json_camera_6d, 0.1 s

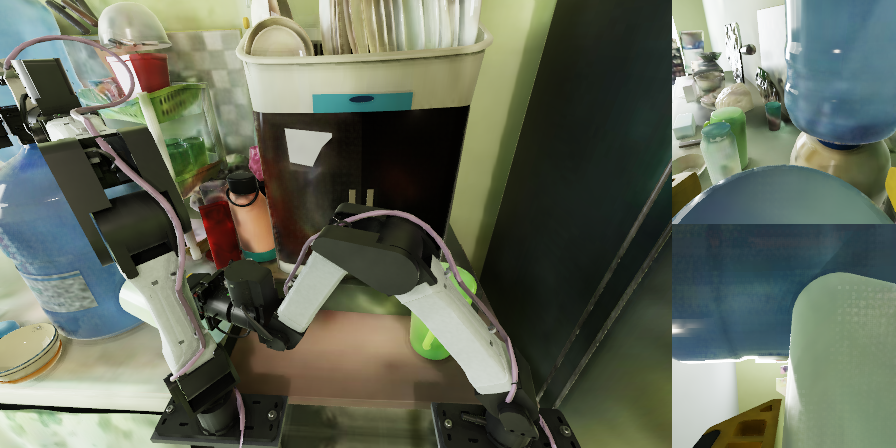R -301 128 602, -92 -18 35, 3 86 51, 9. L -587 -197 577, -87 -22 44, 49 -46 74, 94. Camera 559, -3 -86 -52
{"right": {"position": [-0.301, 0.128, 0.602], "rotation": [0.397, -0.481, 0.781, 0.026, 0.857, 0.514], "gripper": 0.009}, "left": {"position": [-0.587, -0.197, 0.577], "rotation": [-0.040, -0.858, -0.512, 0.487, -0.464, 0.740], "gripper": 0.094}}

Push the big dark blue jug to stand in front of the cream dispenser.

{"right": {"position": [-0.320, 0.100, 0.618], "rotation": [0.443, -0.473, 0.762, -0.011, 0.847, 0.532], "gripper": 0.000}, "left": {"position": [-0.612, -0.185, 0.602], "rotation": [-0.064, -0.861, -0.504, 0.501, -0.464, 0.730], "gripper": 0.094}}
